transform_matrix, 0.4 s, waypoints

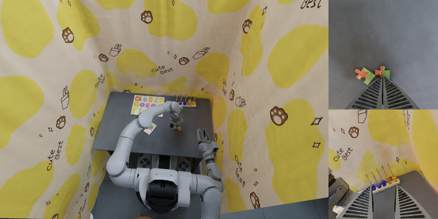R 426 -262 212, 97 16 -17, 7 -91 -41, 47. L 562 -81 17, 18 -8 -98, 42 91 0, 0. Camera -159 3 1384, 54 2 -84, 8 -100 2
right matrix: 0.223 0.072 0.972 0.426 -0.391 -0.907 0.156 -0.262 0.893 -0.415 -0.174 0.212; gripper: 0.047
left matrix: -0.890 0.419 0.180 0.562 0.411 0.908 -0.083 -0.081 -0.198 0.001 -0.980 0.017; gripper: 0.000

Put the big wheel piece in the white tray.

right matrix: 0.222 0.072 0.972 0.426 -0.391 -0.907 0.156 -0.262 0.893 -0.415 -0.173 0.213
left matrix: -0.889 0.421 0.181 0.534 0.413 0.907 -0.082 -0.052 -0.199 0.001 -0.980 0.018
